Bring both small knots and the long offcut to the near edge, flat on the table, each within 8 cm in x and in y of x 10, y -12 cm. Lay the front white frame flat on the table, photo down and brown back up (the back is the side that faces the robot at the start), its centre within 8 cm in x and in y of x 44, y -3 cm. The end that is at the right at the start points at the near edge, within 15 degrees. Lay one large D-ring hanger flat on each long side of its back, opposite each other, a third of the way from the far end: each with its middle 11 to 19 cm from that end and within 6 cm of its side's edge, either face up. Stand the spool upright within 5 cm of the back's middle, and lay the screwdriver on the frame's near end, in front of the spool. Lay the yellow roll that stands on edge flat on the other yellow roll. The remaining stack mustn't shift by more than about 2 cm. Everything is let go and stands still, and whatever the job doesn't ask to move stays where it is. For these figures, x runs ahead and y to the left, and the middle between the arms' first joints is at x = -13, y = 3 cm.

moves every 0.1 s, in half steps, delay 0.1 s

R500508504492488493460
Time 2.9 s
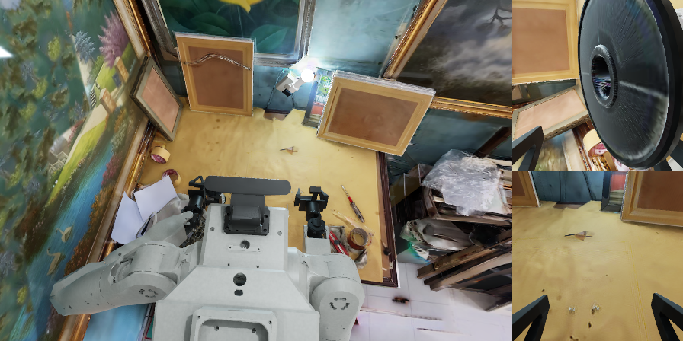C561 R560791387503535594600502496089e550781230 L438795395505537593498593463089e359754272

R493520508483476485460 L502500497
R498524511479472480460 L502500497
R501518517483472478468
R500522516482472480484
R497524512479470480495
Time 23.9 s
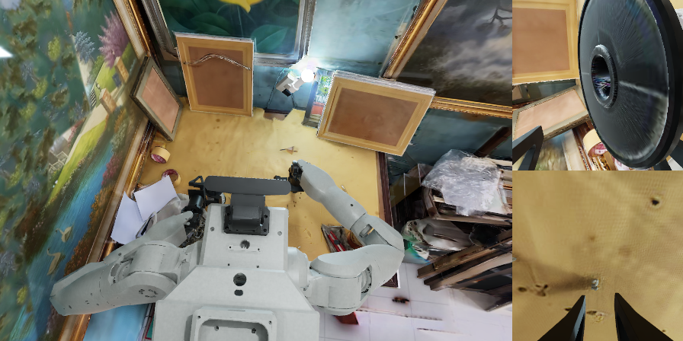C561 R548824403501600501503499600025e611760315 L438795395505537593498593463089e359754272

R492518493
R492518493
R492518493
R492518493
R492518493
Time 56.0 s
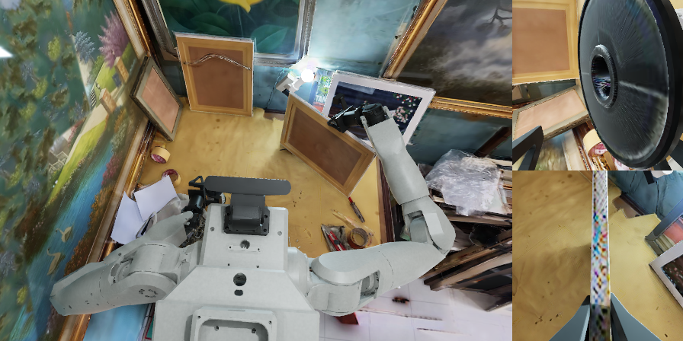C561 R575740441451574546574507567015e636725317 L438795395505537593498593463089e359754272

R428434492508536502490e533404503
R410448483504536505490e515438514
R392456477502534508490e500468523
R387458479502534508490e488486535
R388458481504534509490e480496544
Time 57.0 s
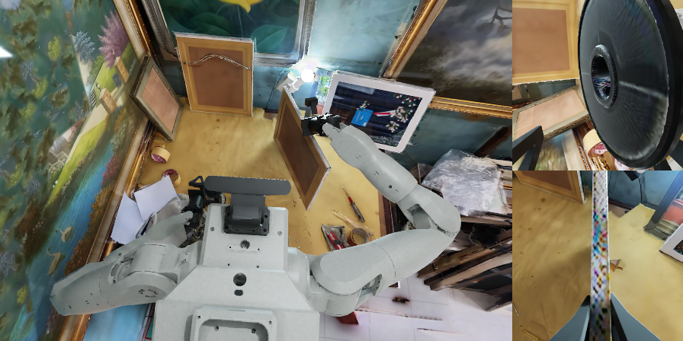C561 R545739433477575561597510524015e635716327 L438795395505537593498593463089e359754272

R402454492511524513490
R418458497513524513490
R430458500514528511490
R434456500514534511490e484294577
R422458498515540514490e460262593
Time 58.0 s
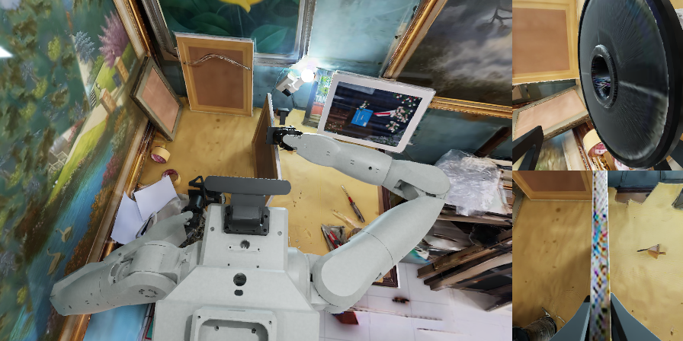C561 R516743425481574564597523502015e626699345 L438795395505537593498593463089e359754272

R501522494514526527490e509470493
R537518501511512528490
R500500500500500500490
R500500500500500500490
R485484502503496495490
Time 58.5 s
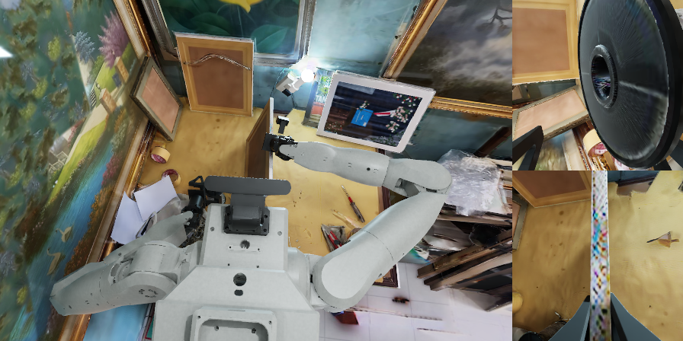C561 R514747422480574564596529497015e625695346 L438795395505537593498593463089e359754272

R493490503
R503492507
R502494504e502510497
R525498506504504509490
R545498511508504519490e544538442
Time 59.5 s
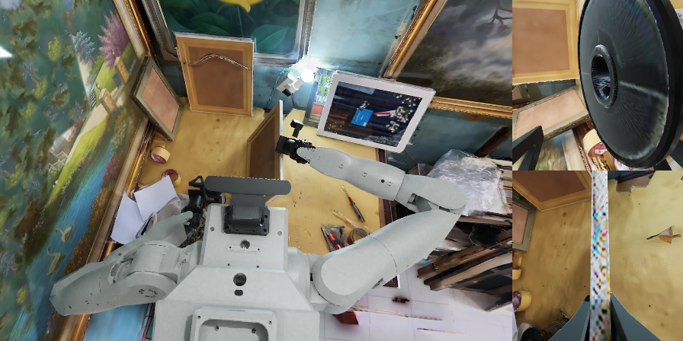C561 R527752421468569565589545497015e637703329 L438795395505537593498593463089e359754272

R575542508506504536490e542540404
R580546506505506534490e538530409
R577544504506506529490e531520421
R567542505505506526490
R559538507504504524490
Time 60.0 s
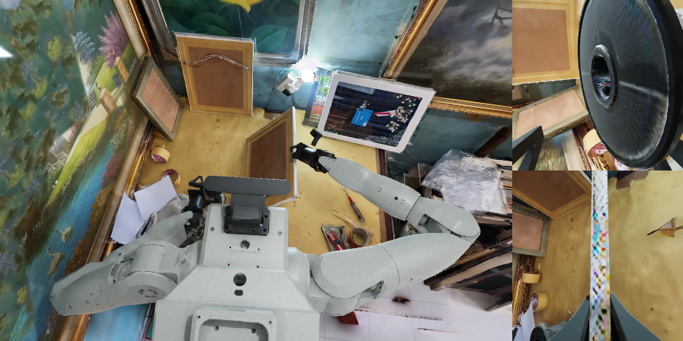C561 R542764421452557567575566496015e644710312 L438795395505537593498593463089e359754272

R556540508505504522490
R554544507507506523490
R551546508507506523490e503528464
R549548508505506522490e501532468
R547556507506506525490e498536473
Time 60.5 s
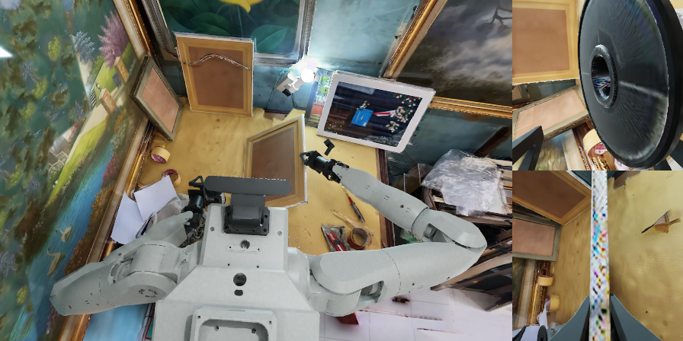C561 R552775421444547568562578497015e646714303 L438795395505537593498593463089e359754272

R551564505506506529490
R549568504505506526490
R540560508505506522490
R532556510505506519490e484548492
R531558511505506522490e480558490
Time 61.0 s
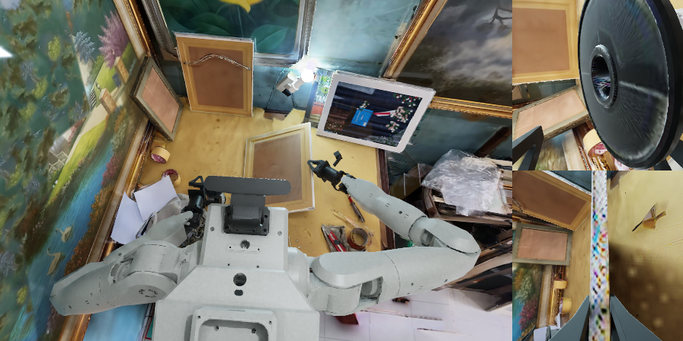C561 R562790420437533570544590498015e644722299 L438795395505537593498593463089e359754272

R530568509504506524490e475566492
R530580504504506528490e471570494
R528580503505508526490e467570497
R521568503504508521490
R515546507503506514490
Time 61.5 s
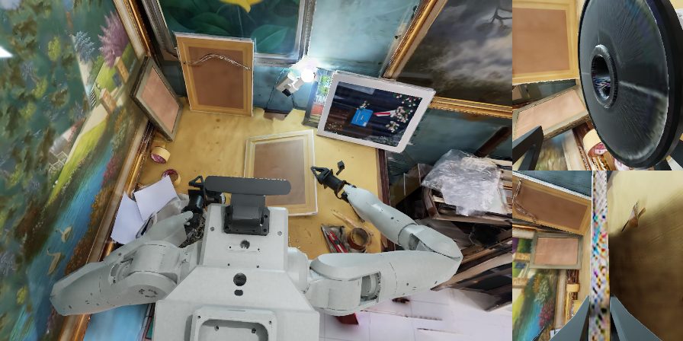C561 R568806420433518572525597499015e639733298 L438795395505537593498593463089e359754272

R508532510503504495516
R507526511502504480516e488526488
R504512512503502483514e490526482
R499498509505502491516
R496510502502502485515
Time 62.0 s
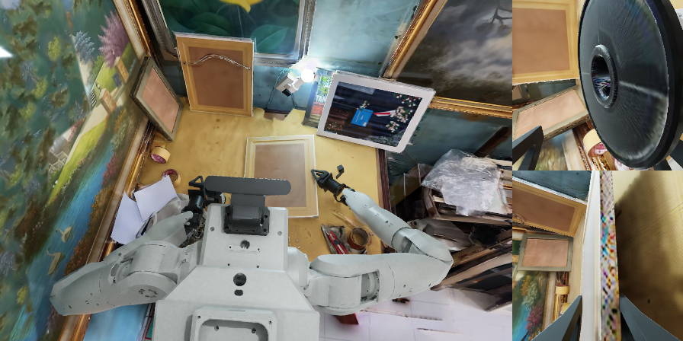C561 R570814421436525573534594497037e636739297 L438795395505537593498593463089e359754272

R497504505504502486508
R494492510505500487516e495510492
R490490513506500483515e494512494
R492492509506502490508
R490496505505502491507
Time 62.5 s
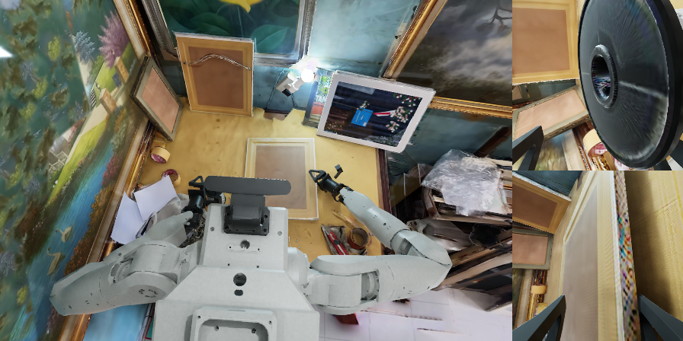C561 R569817421441535572548588496060e636741295 L438795395505537593498593463089e359754272

R491496507504500489506
R490490508506500494500
R493482512507500500500
R496478514506502501500
R495478516508502502500
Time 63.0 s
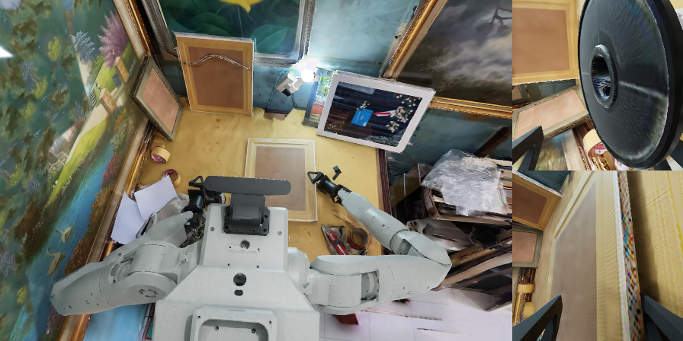C561 R569820420443540572553585495066e635741295 L438795395505537593498593463089e359754272

R493476515508500502500
R495476513508500502500
R496482511
R497484510
R498490508
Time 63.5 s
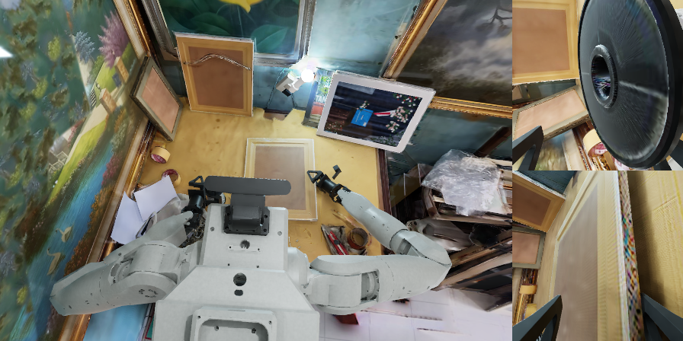C561 R568818421443538573552585497066e635741295 L438795395505537593498593463089e359754272

R500496504
hold
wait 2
R524500498500504493500
R549498497498506487500
R562486486497502477500
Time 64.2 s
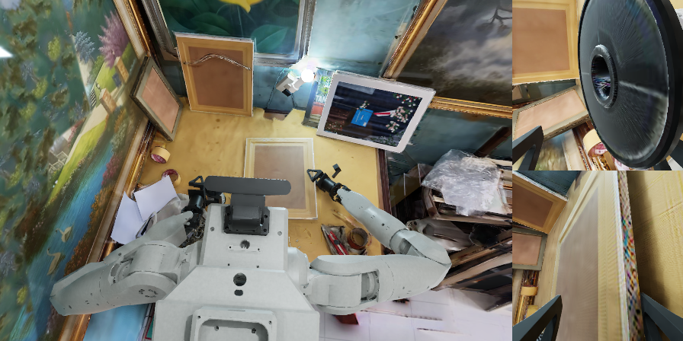C561 R569816422444538574554584497066e637738295 L438795395505537593498593463089e359754272

R572476478497498470500
R565468466495490466500
R558478453491486464500
R557498441489484463484
R561518434489486463484
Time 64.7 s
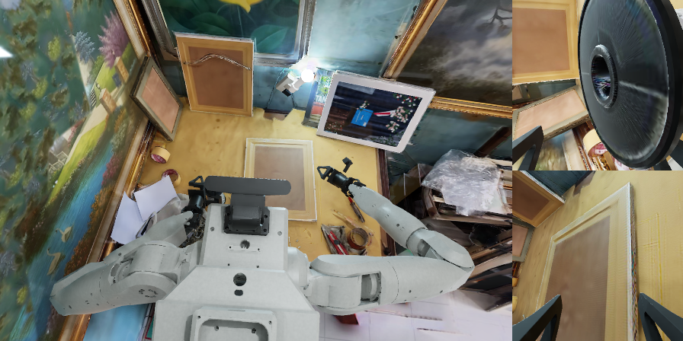C561 R580804419448547571571571505062e644727291 L438795395505537593498593463089e359754272

R566536430488488465493
R566540430487488467500
R567542431487488467500
R566538432489488468500
R567536431489488468500
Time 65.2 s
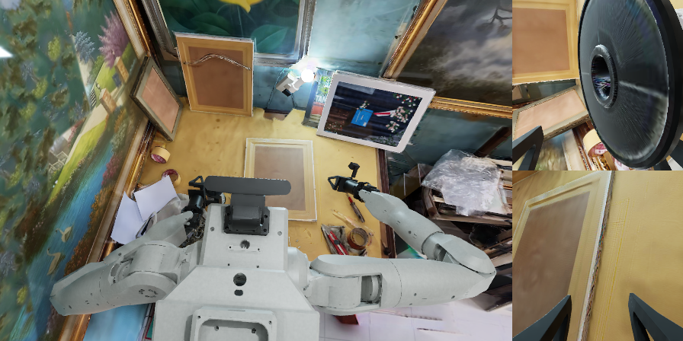C561 R593806405454563563586548515049e649715284 L438795395505537593498593463089e359754272

R567536431490488466500
R568538429490490466500
R568538429489490468500
R569538427487490467500
R571536428488490465500
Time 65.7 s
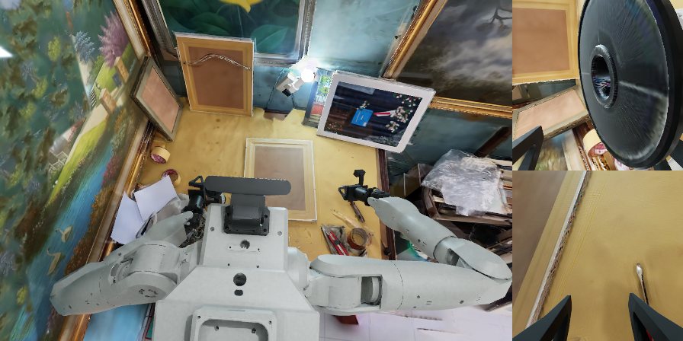C561 R604808396462573557593528525049e651707279 L438795395505537593498593463089e359754272

R565536431491490469500
R557534436490492473500
R552532445490496478500
R536526459492500486500
R534526462492500486500
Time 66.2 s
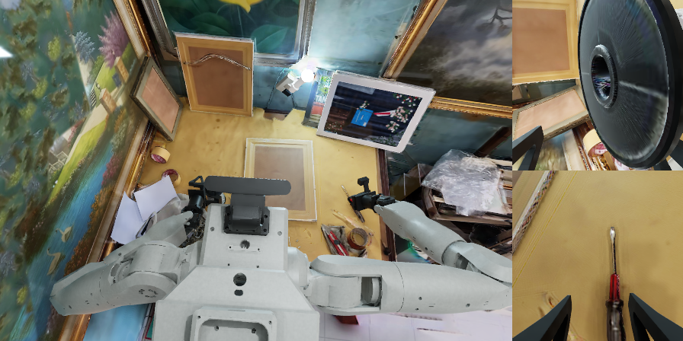C561 R614810386472580552594511534049e652700275 L438795395505537593498593463089e359754272

R534526460493498484500
R534526460493498484500
R535526461492500486500
R532524466493502489500
R532524466493502489500
